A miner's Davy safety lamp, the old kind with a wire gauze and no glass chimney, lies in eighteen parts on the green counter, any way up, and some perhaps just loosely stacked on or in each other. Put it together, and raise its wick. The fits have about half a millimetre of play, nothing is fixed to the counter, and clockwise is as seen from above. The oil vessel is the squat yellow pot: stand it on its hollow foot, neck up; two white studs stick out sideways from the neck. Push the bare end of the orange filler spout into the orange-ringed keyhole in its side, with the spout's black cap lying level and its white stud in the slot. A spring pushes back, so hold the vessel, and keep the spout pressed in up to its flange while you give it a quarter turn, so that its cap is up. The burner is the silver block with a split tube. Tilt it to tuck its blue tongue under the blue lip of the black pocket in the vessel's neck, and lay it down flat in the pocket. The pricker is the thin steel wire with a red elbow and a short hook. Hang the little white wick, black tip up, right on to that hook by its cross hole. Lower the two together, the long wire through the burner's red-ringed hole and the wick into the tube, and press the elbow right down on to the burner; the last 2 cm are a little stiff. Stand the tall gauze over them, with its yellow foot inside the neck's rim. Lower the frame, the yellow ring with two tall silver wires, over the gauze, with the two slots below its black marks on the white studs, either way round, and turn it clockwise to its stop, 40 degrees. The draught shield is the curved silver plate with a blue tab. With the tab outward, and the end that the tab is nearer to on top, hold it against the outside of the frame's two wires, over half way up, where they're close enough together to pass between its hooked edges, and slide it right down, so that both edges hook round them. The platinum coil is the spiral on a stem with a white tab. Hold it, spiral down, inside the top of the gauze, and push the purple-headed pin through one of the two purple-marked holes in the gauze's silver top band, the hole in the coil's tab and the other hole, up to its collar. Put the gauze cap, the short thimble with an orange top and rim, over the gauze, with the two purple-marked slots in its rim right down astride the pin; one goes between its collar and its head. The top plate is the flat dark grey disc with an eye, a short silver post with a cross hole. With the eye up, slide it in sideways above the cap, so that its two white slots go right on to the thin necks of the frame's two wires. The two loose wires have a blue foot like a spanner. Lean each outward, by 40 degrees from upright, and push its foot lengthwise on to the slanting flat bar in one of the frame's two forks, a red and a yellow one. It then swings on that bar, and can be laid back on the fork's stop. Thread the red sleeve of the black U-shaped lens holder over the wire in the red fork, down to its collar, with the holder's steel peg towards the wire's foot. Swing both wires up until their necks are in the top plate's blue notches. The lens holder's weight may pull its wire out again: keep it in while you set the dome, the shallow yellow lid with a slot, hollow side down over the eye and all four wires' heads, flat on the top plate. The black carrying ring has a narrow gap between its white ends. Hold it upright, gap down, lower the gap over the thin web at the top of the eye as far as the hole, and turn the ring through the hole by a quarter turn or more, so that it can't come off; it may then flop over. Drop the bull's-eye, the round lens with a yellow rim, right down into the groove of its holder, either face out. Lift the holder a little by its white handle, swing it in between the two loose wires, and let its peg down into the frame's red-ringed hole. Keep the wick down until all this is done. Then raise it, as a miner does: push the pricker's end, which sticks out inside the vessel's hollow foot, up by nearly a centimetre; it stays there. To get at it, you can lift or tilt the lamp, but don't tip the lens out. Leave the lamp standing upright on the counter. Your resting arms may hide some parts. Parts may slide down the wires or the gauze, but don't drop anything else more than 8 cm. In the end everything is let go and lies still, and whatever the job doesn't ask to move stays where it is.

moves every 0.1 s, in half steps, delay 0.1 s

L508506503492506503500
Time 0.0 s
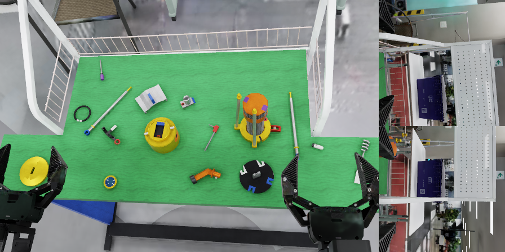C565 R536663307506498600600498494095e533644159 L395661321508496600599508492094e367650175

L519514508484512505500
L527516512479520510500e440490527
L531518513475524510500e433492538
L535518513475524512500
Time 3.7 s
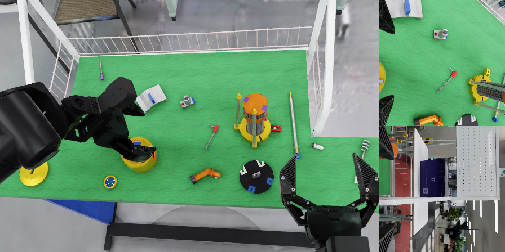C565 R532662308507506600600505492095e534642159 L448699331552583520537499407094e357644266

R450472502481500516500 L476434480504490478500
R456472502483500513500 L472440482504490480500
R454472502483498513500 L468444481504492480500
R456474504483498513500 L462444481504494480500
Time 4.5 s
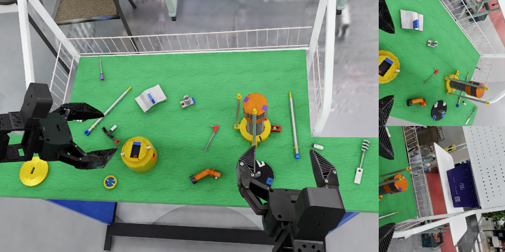C565 R514657308500536593597523491095e541646168 L433678324570566528543493410094e337640245

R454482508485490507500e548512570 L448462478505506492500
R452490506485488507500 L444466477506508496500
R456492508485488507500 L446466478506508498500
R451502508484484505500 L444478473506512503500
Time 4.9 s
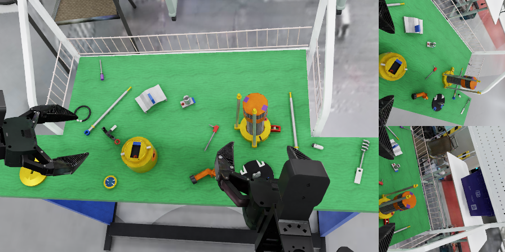C565 R502655308489548587596529496095e549649184 L420669319574561527537496407094e326629234

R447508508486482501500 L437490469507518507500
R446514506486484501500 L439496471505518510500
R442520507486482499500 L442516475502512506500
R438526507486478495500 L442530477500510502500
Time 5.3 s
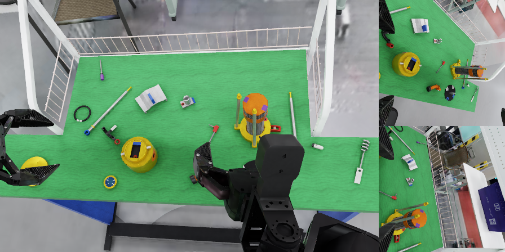C565 R492658309479556580595530504095e553649197 L410669314574564521526501404094e322623227

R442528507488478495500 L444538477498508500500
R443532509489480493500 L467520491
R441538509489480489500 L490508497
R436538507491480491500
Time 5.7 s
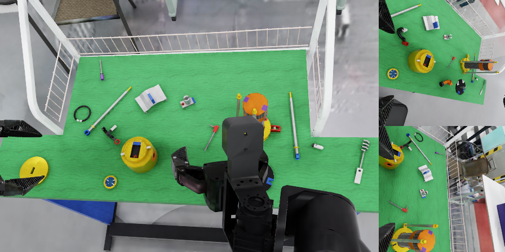C565 R480664311471564571595525516095e554650212 L402674312574564518523500403094e321623221

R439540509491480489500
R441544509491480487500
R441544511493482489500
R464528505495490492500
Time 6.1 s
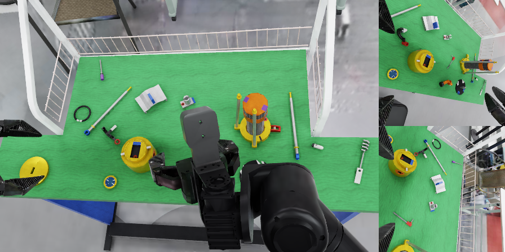C565 R468673312467570563594519528095e548652225 L402674311574564518523500403094e321623221

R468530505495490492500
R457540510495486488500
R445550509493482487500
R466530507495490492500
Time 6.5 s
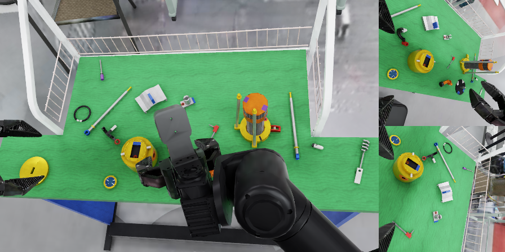C565 R460680314467575557592513536095e542653233 L402674311574564518523500403094e321623221

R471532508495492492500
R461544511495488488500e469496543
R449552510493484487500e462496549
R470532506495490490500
